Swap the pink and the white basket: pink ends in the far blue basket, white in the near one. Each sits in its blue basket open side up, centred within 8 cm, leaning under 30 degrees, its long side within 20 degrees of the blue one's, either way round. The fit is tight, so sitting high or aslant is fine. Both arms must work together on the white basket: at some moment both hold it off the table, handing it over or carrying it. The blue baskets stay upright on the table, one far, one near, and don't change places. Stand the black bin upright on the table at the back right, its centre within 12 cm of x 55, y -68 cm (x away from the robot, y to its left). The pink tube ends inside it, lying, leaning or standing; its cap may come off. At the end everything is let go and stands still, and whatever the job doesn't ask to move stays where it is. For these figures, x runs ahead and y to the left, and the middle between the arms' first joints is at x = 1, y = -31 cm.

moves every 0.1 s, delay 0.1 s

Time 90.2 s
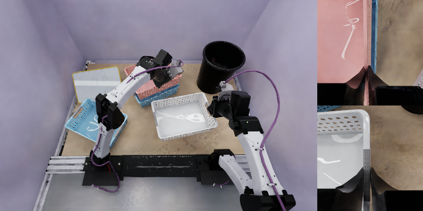C560 R569665342476561575597513520011 L509669382533587537544520413004

L498494499
L498494499
L498494499
L498495498
L498497498
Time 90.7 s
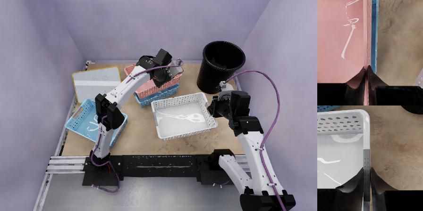C560 R569665342476561575597513520011 L509667382534586538544521413004

L499500498
L499503499
L499504499
L499504499
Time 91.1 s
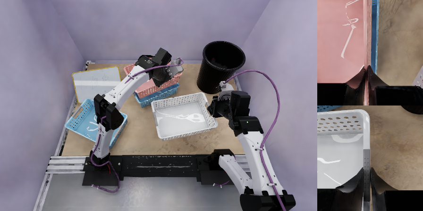C560 R569665342476561575597513520011 L509666382534586538544521413004

L499504499
L499505499
L500505499
L500504500
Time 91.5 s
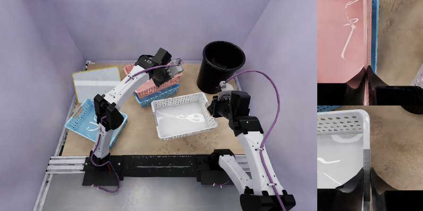C560 R569665342477561576597512520011 L508666381534586538544521413004

L500504500
L500509500
L501514501499499501496
L501524501
L501533502
L501537503
L503529505502498498496
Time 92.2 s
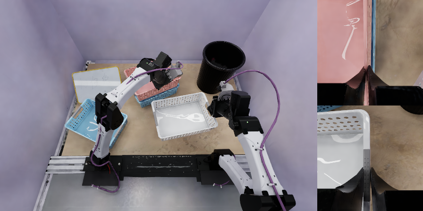C560 R569665342477561576597512520011 L508674380531589535544519412005

L504515506504498497496
L503512504503498497496
L503511504503498497496
L502510504503498497496
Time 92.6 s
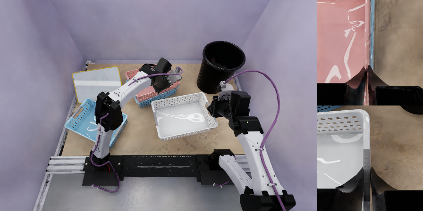C560 R569665342477561576597512520011 L508682381531589534543519412004

L502508503503498497496
L501508502502498498496
L501509502502498498496
L501511502
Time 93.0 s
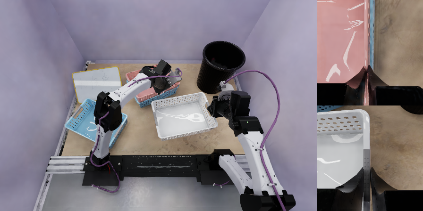C560 R569665342477561576597513520011 L509684381532588536543520412004

L500513501
L500512500
L499510500
L499508499
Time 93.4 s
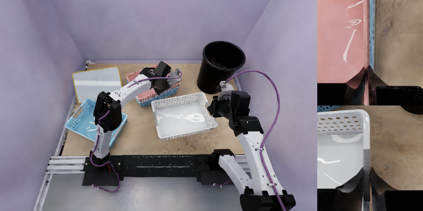C560 R569665342477561576597513520011 L509686382533587538544521413004

L498507498
L499507498
L499507498
L498506498
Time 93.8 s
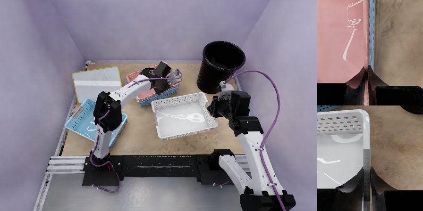C560 R569665342477561576597513520011 L509686382533586538544521413004

L498505498
L498504498
L498504498
L498503498
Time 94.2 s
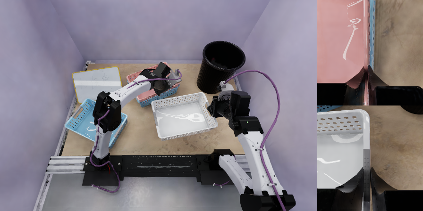C560 R569665342477561576597513520011 L509686382534586539545522413005

L498503498
L498503498
L498503498
L499503498
L499503498
L499503498
L499503498
L499503498499500501538
L498503499499500501538
L499503499499501501533
hold
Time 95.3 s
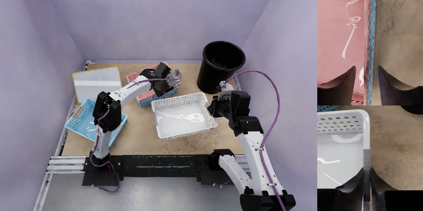C560 R569665342477561576597513520011 L508687382532587538546521414041

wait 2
L502499501
L502494501
L502489500
L503478499
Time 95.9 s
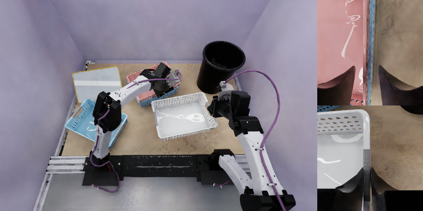C560 R569665342477561576597513520011 L508687381532587538546521414041

L504467499
L501457500502502498500
L497454499501503498500
L490454495500507499500
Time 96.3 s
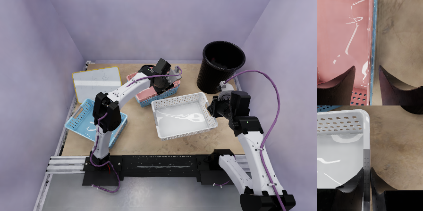C560 R569665342477561576597513520011 L508678382532586539546521414041

L486453491499511499500
L482455485499514499500
L480454479499516499500
L481452471500518498500
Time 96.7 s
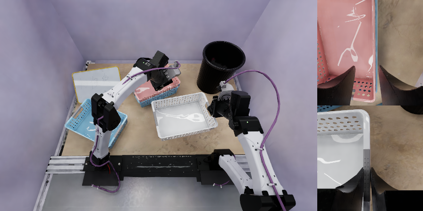C560 R569665342477561576597513520011 L504669380534588534538520410041

L484449466501520497500
L486451461501521497500
L487456459501521497500
L488463457500521497500
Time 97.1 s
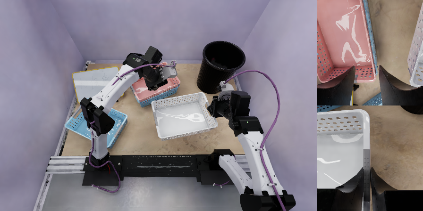C560 R569665342477561576597513520011 L499657370539588528523520405041

L489469455500521498500
L491476451499521499505
L492483448497520500505
R495499503501498500490 L494488446497520500505
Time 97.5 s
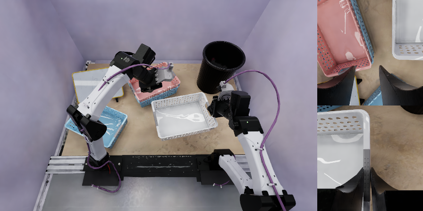C560 R569665342477561576597513520011 L495649361544587523510521403044

R489498506501495500490 L497490445496521500500
R477496513501489500490 L497491444496521499500
R467494518501484500490 L497490445497521499500
R460490523502480500490 L497492445497520499500
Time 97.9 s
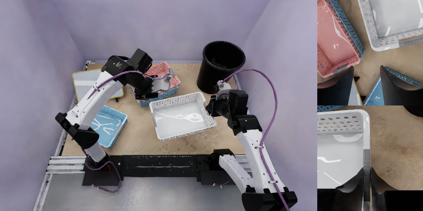C560 R564665344471561574596513527011 L492645345546588513492519402047

R457490524503478500490 L497492444497520499500
R456490523503476500490 L497494445496520499500
R455487521504475500490 L496495445496520499500
R454486521505475500490 L495497445496520500505
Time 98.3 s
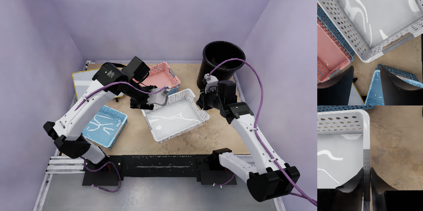C560 R552664352458563565589513544011 L490642331547588505475519405047

R453488520504474500490 L495498444496520500505
R453491518503475500490 L495500445495520500500
R457492516503476501490 L495501449495518500500
R467493510503480501490 L496503460495514500500
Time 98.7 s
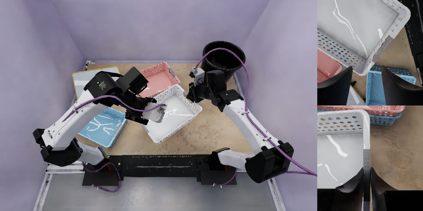C560 R541662359447563558579512560011 L489641318547588498461518410051

R472494506502482501490 L497506466495512500500
R476494503502484501490 L498508471495511500500
R476495503501485501490 L499509473495510500500
R479498500500486500490 L500507476496509499500
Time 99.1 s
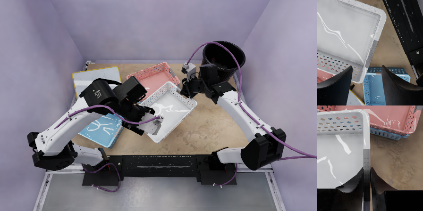C560 R533661364440561552571511570011 L487642310546589492452516414051

R483499498500488500490 L501505479496508499500
R487500495499490500490 L502504483497507498500
R489500493499490500490 L504505487497506498500
R489501494498491500490 L504507489497505499500
